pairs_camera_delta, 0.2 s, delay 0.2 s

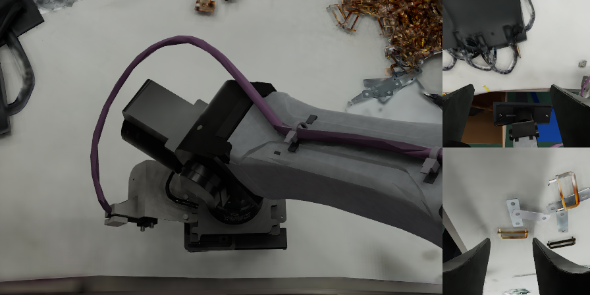R 51 79 698, 3 35 93, -1 -93 35, 48. L -300 -114 470, 2 -10 99, 100 -3 -2, 87. Camera 703, -2 -35 -94

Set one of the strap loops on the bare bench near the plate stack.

R: position x=-3 y=+1 z=+9 rotation rx=+0.5 ry=-0.4 rz=+0.1 grip=+1 | L: position x=+0 y=+0 z=+0 rotation rx=+0.1 ry=+0.0 rz=+0.1
